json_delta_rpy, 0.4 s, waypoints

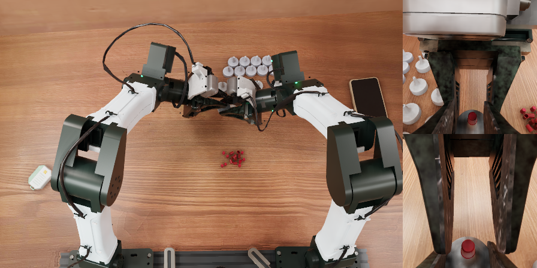R 377 -33 94, 5 88 -47, 100 -7 -2, 32. L 381 -25 131, -4 -92 -38, -100 5 0, 26. Camera 27 9 911, 32 2 -95, -1 -100 -3

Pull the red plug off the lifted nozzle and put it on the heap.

{"right": {"position": {"x": 0.0, "y": 0.0, "z": 0.2}, "rotation": {"roll": 0.0, "pitch": 0.1, "yaw": -0.1}, "grip": 0.22}, "left": {"position": {"x": -2.0, "y": 0.9, "z": -9.8}, "rotation": {"roll": 1.6, "pitch": 1.1, "yaw": 1.0}}}
